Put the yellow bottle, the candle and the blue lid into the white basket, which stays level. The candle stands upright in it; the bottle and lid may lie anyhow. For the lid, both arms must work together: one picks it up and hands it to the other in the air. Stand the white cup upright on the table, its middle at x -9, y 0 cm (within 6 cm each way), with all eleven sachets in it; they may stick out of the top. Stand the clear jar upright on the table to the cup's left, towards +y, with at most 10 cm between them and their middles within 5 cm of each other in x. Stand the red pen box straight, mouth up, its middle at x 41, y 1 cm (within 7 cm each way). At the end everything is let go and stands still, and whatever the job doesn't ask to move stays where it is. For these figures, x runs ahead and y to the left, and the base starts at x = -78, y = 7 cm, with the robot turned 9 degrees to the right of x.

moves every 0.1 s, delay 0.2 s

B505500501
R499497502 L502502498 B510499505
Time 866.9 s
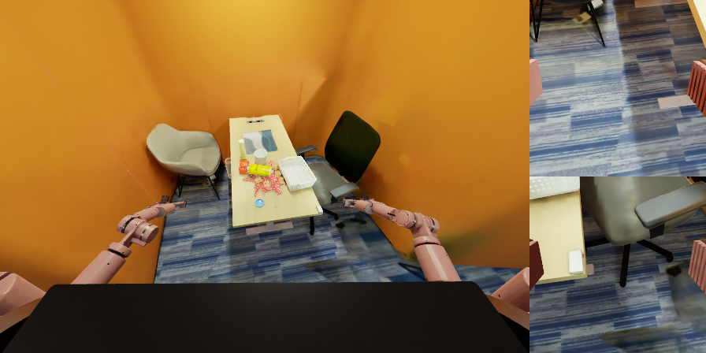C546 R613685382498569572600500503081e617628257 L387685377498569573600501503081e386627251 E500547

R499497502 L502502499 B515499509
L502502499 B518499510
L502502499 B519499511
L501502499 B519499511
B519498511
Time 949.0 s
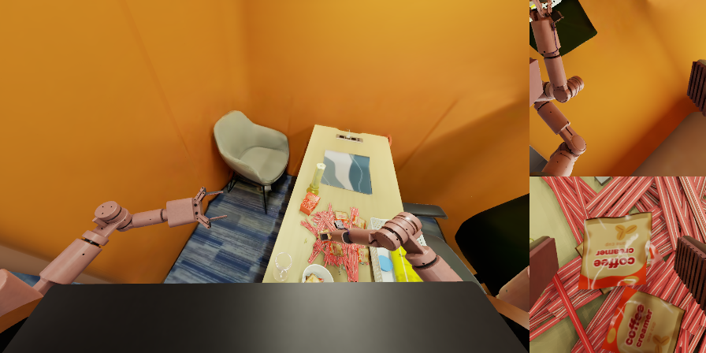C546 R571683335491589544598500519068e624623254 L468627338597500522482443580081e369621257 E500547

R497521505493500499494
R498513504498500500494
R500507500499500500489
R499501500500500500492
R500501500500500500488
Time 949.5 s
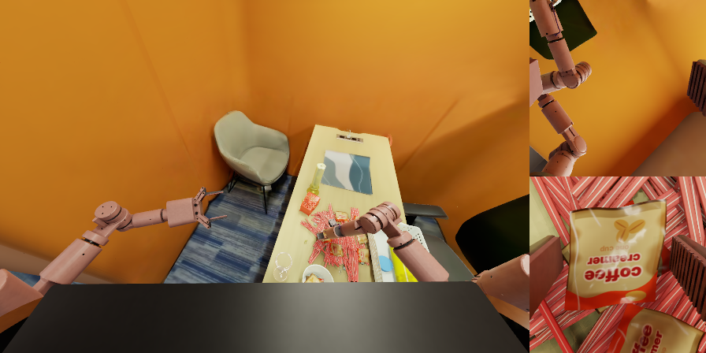C546 R571693337494595532598500519062e619624262 L468627338597500522482443580081e369621257 E500547

R500501500500500500492
R500500500500500500494
R500500500500500500494
R500499500500500500494
R500498500500500500505
R500497500
R500495500
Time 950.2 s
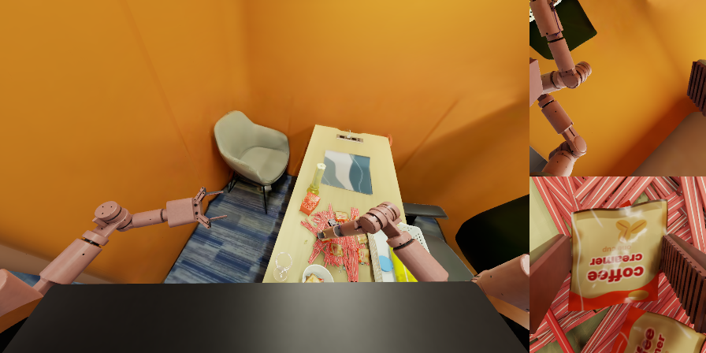C546 R571693337493594532598500519054e619624262 L468627338597500522482443580081e369621257 E500547

R500492501
R500490501
R500483500
R500475500
R500480502
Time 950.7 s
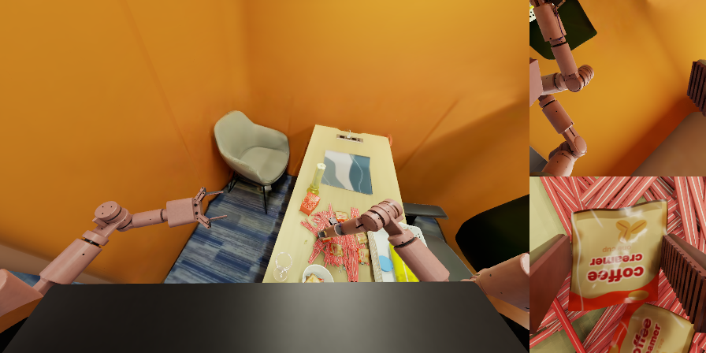C546 R571688337493595532598500520054e619624264 L468627338597500522482443580081e369621257 E500547

R500487502
R500494500
hold
hold
hold
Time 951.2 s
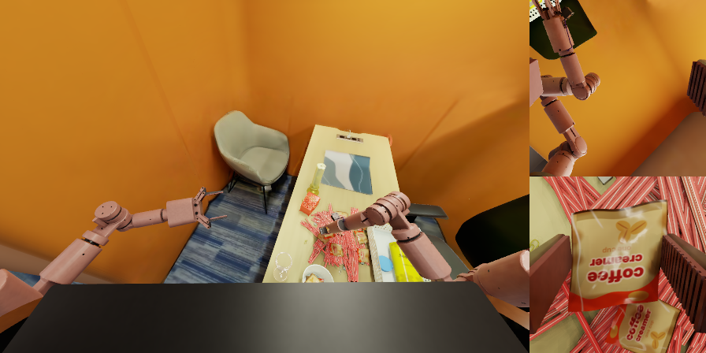C546 R571681337493594532598500520054e619623267 L468627338597500522482443580081e369621257 E500547

R500494500
R500487499
R496474492499494499500
R492463485499489499500
R486470477499483499500
R482480468498477498500
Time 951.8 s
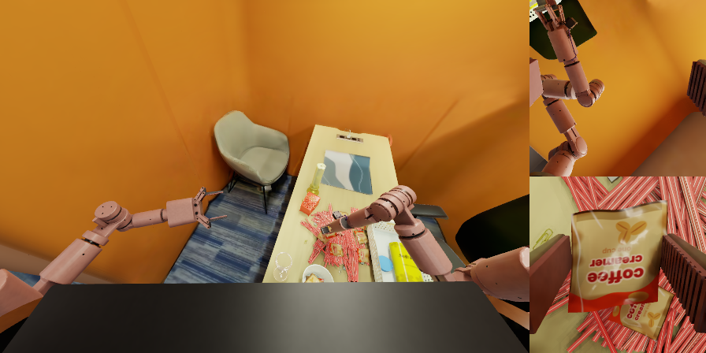C546 R569672334492595530597500526054e619622270 L468627338597500522482443580081e369621257 E500547

R482489464498475497500
R482497463498475497500
R482500463497475498500
R482501463497475498500
R482501463498476497500
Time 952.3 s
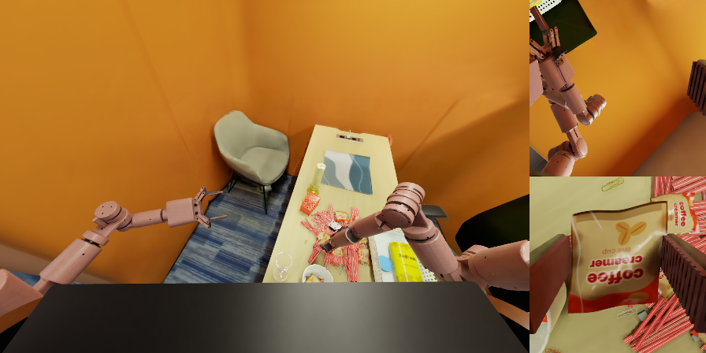C546 R560664315485597521576498565054e620620275 L468627338597500522482443580081e369621257 E500547

R481500462498476498500
R481502462497475498500
R482505463497475497500e489498508
R486517473498482498500
R490528482499488499500
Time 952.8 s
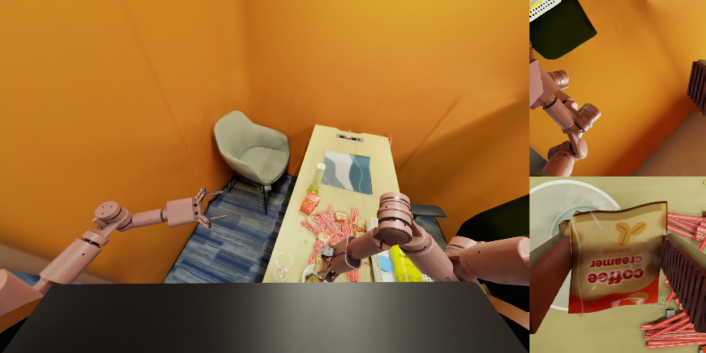C546 R550665294483598507537500593054e617620277 L468627338597500522482443580081e369621257 E500547

R497532489499494499500
R501533497
R502526499
R502519498
R501509499500500500514
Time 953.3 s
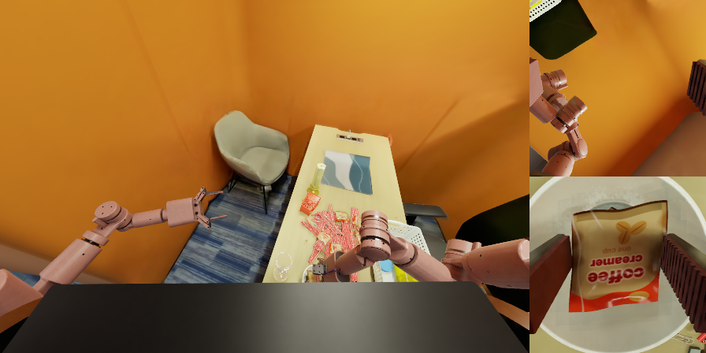C546 R546680288483598503522501598054e619620273 L468627338597500522482443580081e369621257 E500547

R501502499500500500510
R500501500500500500506
hold
hold
hold
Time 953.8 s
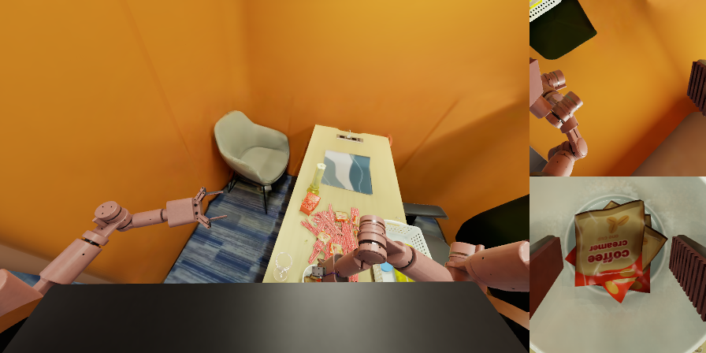C546 R547683287483599503522501598063e621621271 L468627338597500522482443580081e369621257 E500547

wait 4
R500494500
R500487500
R500474501
R500463501
R506467510502505503500
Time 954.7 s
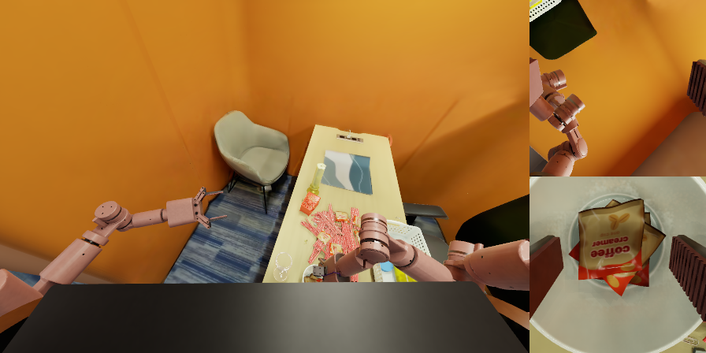C546 R547679287484599503521501598063e621620272 L468627338597500522482443580081e369621257 E500547

R513475517503509506500
R527490525505514508500
R535502533506519509500
R541507534506520509506
R541509535506520510506
